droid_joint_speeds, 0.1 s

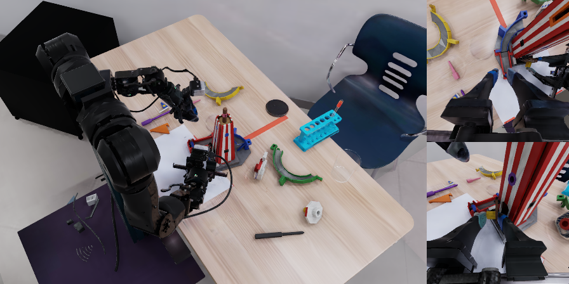R joints 1 12 -32 53 -2 14 26, 274 -1 51, 68 66 -32, 70 -72 0, 21. L joints -6 -29 26 98 -34 0 55, 301 94 118, 46 -34 -82, -46 -88 11, 16. Camera -98 -572 1094, 33 47 -82, 83 -56 1

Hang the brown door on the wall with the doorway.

[0.12, 0.15, -0.02, 0.07, -0.03, 0.36, -0.07, 1.00, 0.00, 0.00, 0.00, 0.00, 0.00, 0.00, 0.00, 0.82]
